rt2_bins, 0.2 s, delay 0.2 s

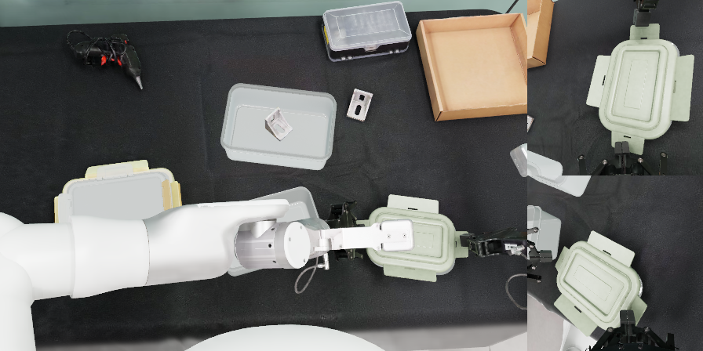R 380 -320 89, 31 52 -80, 34 -84 -42, 0. L 407 -149 77, 31 -58 -75, -94 -7 -33, 0. Camera 107 14 1055, 38 -1 -93, -4 -100 0

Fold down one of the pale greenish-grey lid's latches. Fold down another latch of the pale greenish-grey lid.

0 127 121 117 128 128 128 255 128 130 119 128 128 128 255
